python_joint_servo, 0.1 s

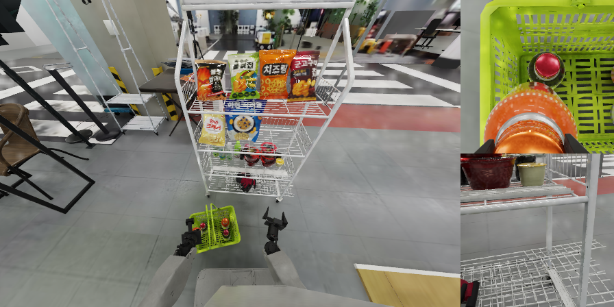R joints 19 -5 15 77 -1 34 -35, 450 -221 -495, 94 -34 1, -34 -94 -1, 89. L joints -27 26 -15 -101 46 28 -32, 346 282 -553, 52 11 -85, 19 -98 0, 38. Torso joints -555. Base. Camera 159 61 346, 68 0 -73, 0 -100 0
right.servo_j([0.326, -0.095, 0.255, 1.339, -0.021, 0.585, -0.611])
right.gripper.move(0.089)
left.servo_j([-0.474, 0.457, -0.258, -1.762, 0.795, 0.490, -0.563])
left.gripper.move(0.038)
torso.move(-0.555)
base.move(0.000, 0.000, 0.000)

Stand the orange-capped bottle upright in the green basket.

right.gripper.move(0.090)
left.servo_j([-0.423, 0.441, -0.273, -1.670, 0.808, 0.520, -0.554])
left.gripper.move(0.000)
